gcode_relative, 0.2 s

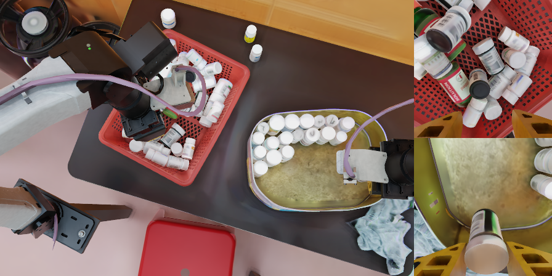R 369 -257 127, 1 3 -100, 92 40 2, 30. L 272 178 138, 2 -16 -99, -68 -73 10, 40. Camera 164 8 768, 19 8 -98, 44 -90 1

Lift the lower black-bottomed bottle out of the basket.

T1 G91 G1 X0.0 Y0.1 Z-15.0 A-0.3 B-0.3 C-0.1 S24.2
T2 G91 G1 X0.0 Y0.7 Z-7.9 A2.9 B-0.3 C-1.0 S39.9
